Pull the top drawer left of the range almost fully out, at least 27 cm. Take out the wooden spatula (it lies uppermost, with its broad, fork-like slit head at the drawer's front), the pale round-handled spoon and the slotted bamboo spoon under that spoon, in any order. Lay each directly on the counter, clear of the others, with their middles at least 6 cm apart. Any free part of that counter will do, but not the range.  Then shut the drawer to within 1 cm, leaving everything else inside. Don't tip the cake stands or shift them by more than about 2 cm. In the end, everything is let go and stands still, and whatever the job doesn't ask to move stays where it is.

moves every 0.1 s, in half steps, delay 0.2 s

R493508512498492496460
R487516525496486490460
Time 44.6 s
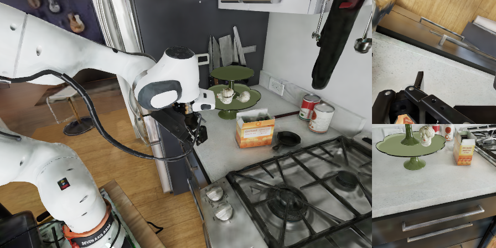C534 R490613392498597526433480572089e396509315

R472532549489470480460
R461548570485456473460
R450562588482444465464
R445570601480438461474
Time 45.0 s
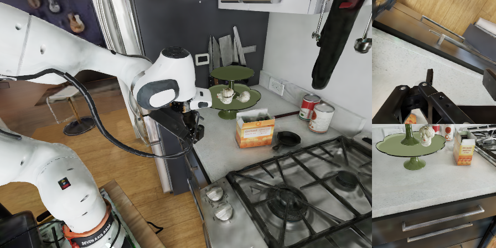C534 R487616397502598522425487565058e397508317

R443576605478434459483
R443576605478432459492
R445576609478434461500
R443578613478436463500
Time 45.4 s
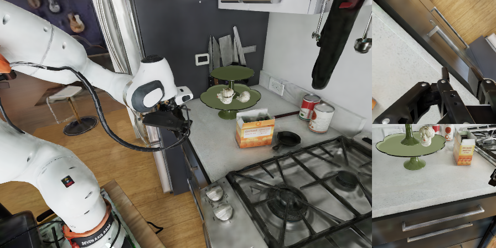C534 R478626413516598514407511536032e401507325

R447582615480438463500
R453586618480438463500
R473588609482442467500
R490566585489460478500
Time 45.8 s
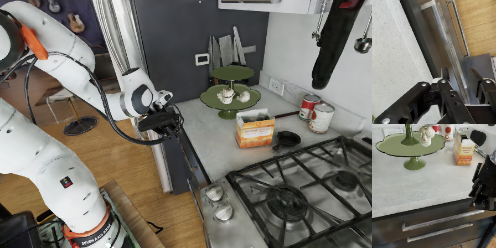C534 R468637428534594510406534499031e407506339

R498570582491462480500
R519586571495476488500
R537608562498488492500
R546610548
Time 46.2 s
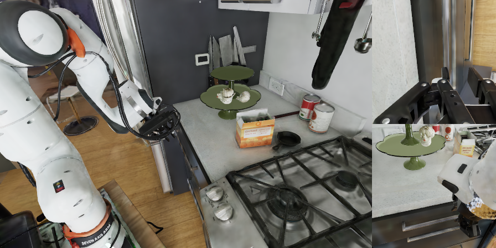C534 R465648438543589513414545475031e419509353

R552604542
R548582532
R541558526
R533542522
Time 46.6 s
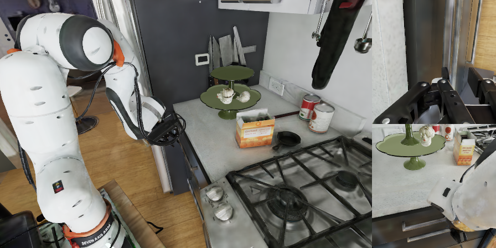C534 R470663442543590513415545473031e434515363

R531532521
R525520515
R518516509
R514508507
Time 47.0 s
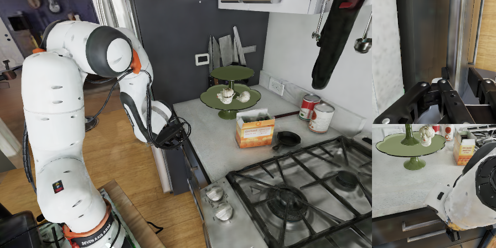C534 R474668444542590513414544473031e440520367

R510502508
R510498506
R508498506
R504498504
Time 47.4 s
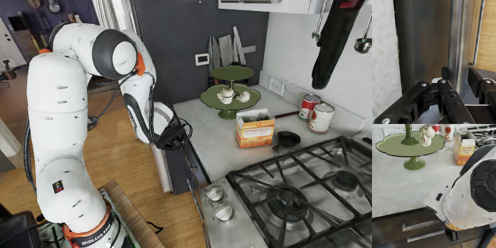C534 R475670445543590513414544474031e442521368

hold
hold
hold
hold
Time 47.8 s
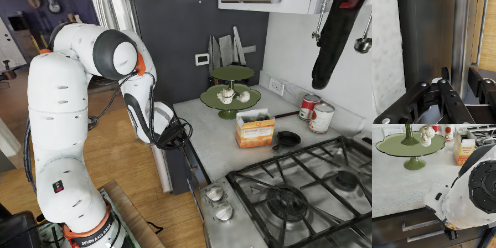C534 R475669445544589513415546475031e442521368

hold
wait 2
R502500498500500502469
R502498500500500502469
R500498500500498502473
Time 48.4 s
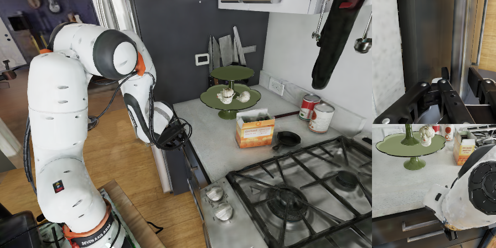C534 R475669445544589513415546475028e442521368

R498500500500498502482
R478500493500498502486
R461500488500498502486
R429500479500498502485
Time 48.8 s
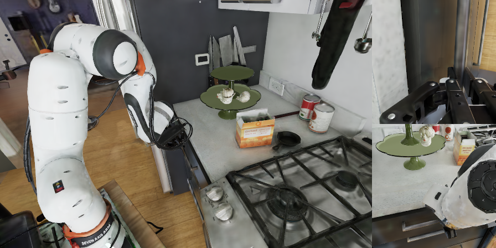C534 R476669446544589513415546475015e441521368

R398500469
R356500457
R325500448
R303500441
R291500438
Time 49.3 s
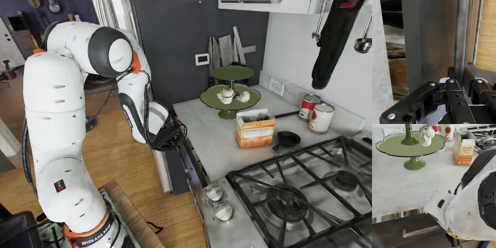C534 R465669442545589513415547475015e436519368

R291500438
R299500441
R321500448
R346500455
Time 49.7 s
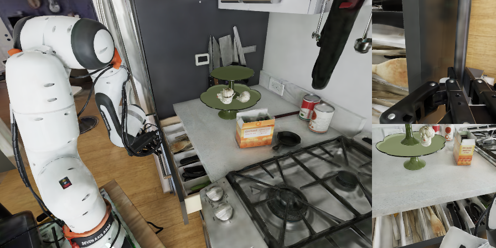C534 R439669434545588513416547475015e426515367

R380500466
R407500474
R441500485
R466500492
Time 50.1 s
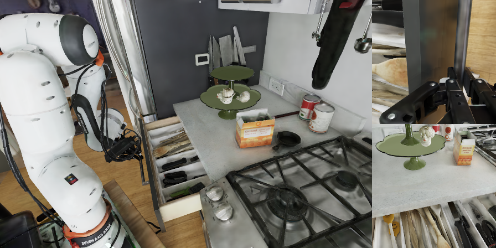C534 R420669428545588513415547474015e418513365

R482500497
R488500499
R488500499
R488500499
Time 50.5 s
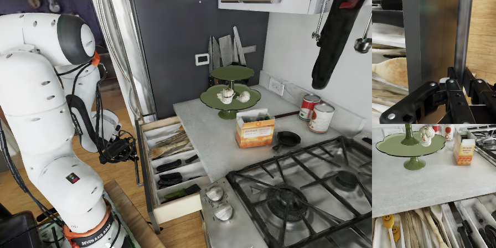C534 R417669428544589514415546474015e416513365

R488500499
R490500498
R490500498
R492500498
R492500498
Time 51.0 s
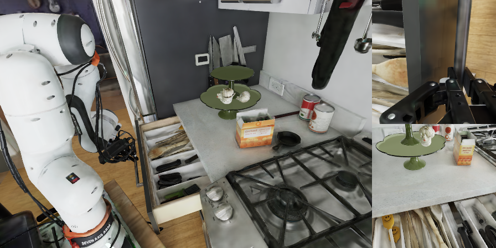C534 R417669428544589513415546474015e416513365

R492500498
R492500498
R492500498
R492500498
R492500498
R492500498
R492500498
R492500498498500502514
R492500498498500502511
R482482497498500502511
R480464495
R488430497502512504500
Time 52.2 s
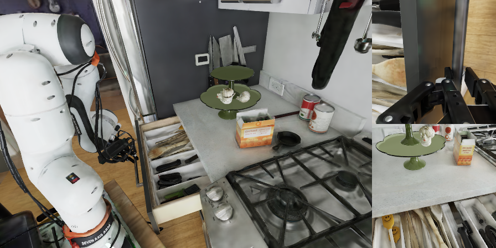C534 R415669427543589512414545475026e415512364

R494400496508522508500
R520382501517540511500
R550374504521552511500
R587398516525562511507
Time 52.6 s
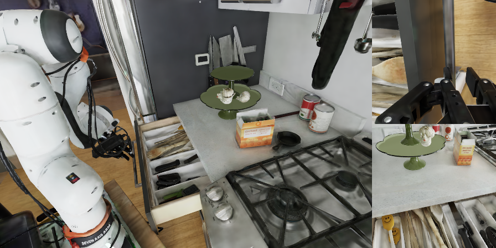C534 R410661428537593506408538487026e409509356

R609424527525566515507
R626464534523568519505
R632492540519570523500
R634508550517574525500
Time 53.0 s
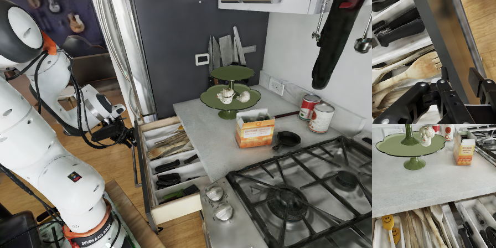C534 R421648433532595506407530523033e403507344

R631518558517576529500
R625526564517578529500
R625528568517578531500
R621538566517578529500
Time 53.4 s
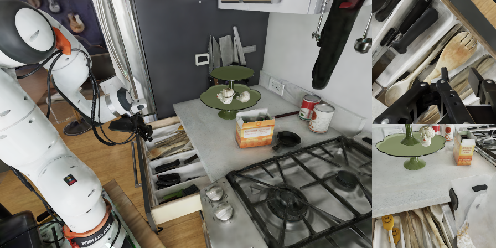C534 R440647440522597506420514559033e411508349

R619544565517578529500
R603568553515562523500
R586586544511548520500
R559594529505530512500
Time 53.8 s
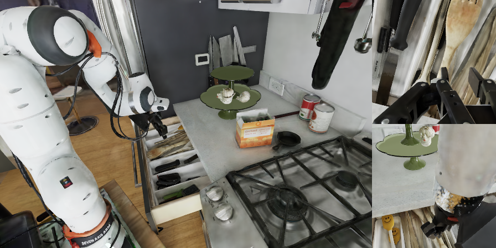C534 R457651449511599509447498585033e423511359

R539590518502516508500
R527564511500508502500
R520536505
R516516503
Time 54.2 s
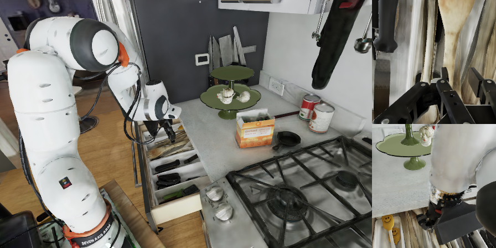C534 R462663452505599511458492590033e433517367

R516504501
R518500497
R518502495
R516502493
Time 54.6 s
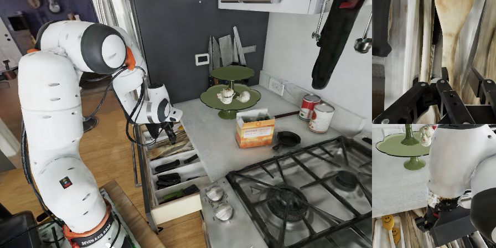C534 R462665453505599511458492590033e435519369

R510502496
R504502498
hold
hold
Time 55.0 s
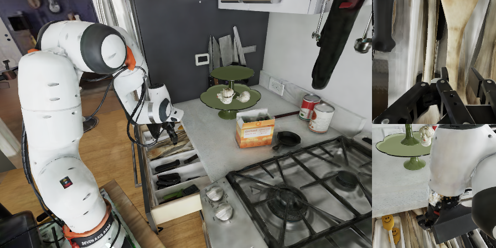C534 R464665452507599511459493591033e435519369

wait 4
R496504492
R491506482
R491516484
R491526486
R492532490
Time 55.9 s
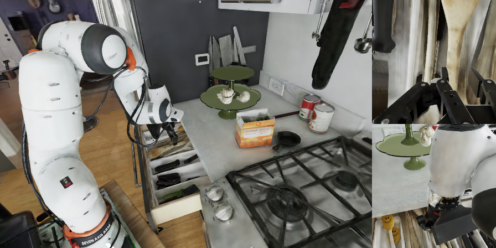C534 R464666452507599510458494591033e436519370

R492534494
R492524496
R494514498
R496504500
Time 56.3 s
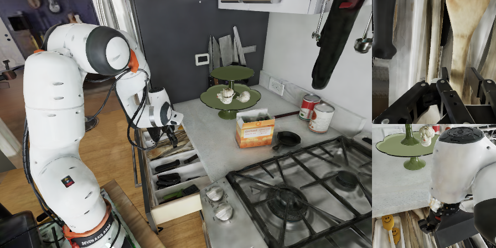C534 R463671451507599510458494591033e437521372

R498500502
hold
R498500502
hold
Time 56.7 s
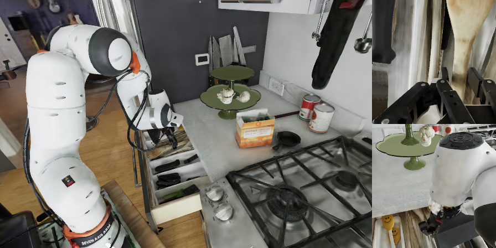C534 R463671451507599510458494591033e437521373

R498502498
R498502496500500500468
R498502496500500500468
R498500496500500500471
